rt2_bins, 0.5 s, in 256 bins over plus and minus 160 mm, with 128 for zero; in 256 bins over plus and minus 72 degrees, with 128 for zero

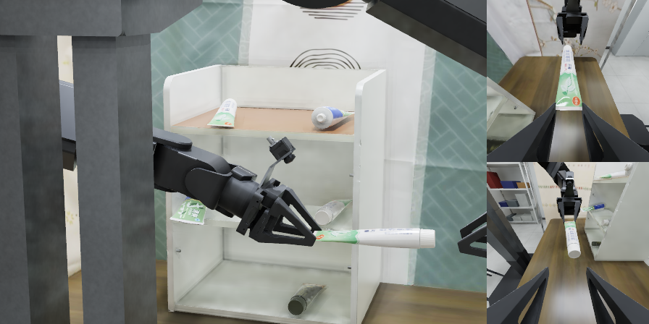R 339 -333 213, -1 96 -29, 100 1 0, 57. L 343 -116 199, 3 -90 -43, -100 -3 0, 38. Camera -768 -379 532, 93 30 -20, 31 -95 0

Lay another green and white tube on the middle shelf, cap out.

0 128 128 128 128 128 128 106 127 127 129 128 128 128 255
